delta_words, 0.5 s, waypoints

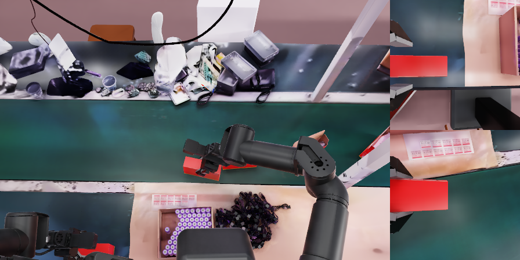R 9 1194 431, -38 92 9, 23 0 97, 44. L -400 1162 125, 23 97 -1, -2 -1 -100, 57. Camera 1304, -1 90 45, 100 1 0

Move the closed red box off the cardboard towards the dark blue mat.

R left 36 down 41 away 20 ccw 1 close 4 L open 1
